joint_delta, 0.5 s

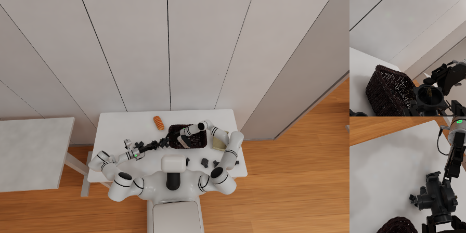R joints 54 82 -135 -75 108 47 -117, 378 6 183, 9 67 -74, 53 59 61, 36. L joints -42 -84 21 -54 117 79 -61, 341 96 182, 41 -90 -11, -56 -35 75, 62. Camera -190 -2 1444, 51 -3 -86, -5 -100 0

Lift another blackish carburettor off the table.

R500500500500500500500464 L478470486499484465504501
